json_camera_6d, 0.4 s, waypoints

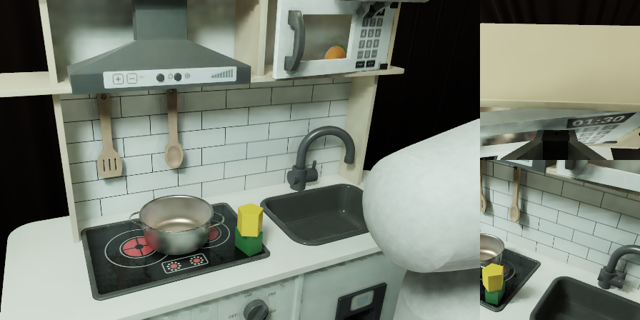R 218 -254 696, -32 44 84, 90 -15 42, 0. Camera 397, 4 -92 -39
{"arm": {"position": [0.218, -0.254, 0.696], "rotation": [-0.306, -0.885, 0.351, 0.898, -0.146, 0.416], "gripper": 0.000}}

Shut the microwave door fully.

{"arm": {"position": [0.211, -0.253, 0.707], "rotation": [-0.292, -0.888, 0.355, 0.904, -0.135, 0.405], "gripper": 0.000}}
